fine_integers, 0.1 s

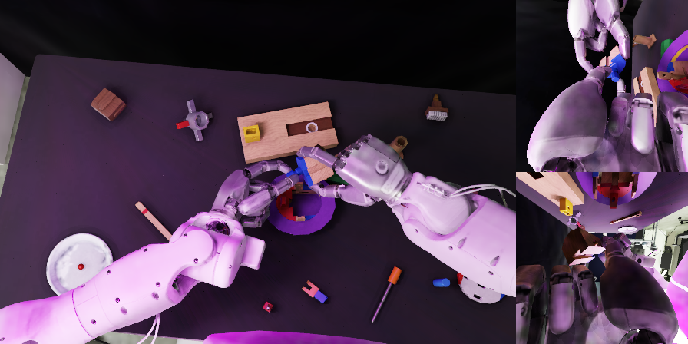R 458 -23 180, 19 69 -69, -68 -42 -60, 53, tips -53 -65 201, -50 -131 201, -24 -78 97, -4 -79 90, 16 -86 80. L 444 14 176, 41 -91 -8, 52 31 -80, 26, tips -43 83 194, -43 118 194, -24 82 99, -5 83 92, 16 87 82. Camera 238 50 953, 26 3 -97, 11 -99 0
45798,-2299,18016,-21416,9531,1554,5260,-5267,-6519,20088,-5018,-13114,20150,-2446,-7805,9671,-355,-7926,9026,1565,-8596,8001,44419,1380,17559,2062,19007,-15114,2633,-4318,8258,19384,-4274,11758,19437,-2436,8166,9899,-465,8278,9230,1573,8719,8177

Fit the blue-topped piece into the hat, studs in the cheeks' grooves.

45782,-2318,17993,-21426,9536,1562,837,-5267,-6516,20088,-5018,-13113,20150,-2446,-7805,9671,-355,-7926,9026,1565,-8596,8001,44603,1086,17578,2053,18990,-15128,2533,-4293,8308,19365,-4274,11757,19437,-2438,8169,9895,-466,8280,9226,1573,8719,8177
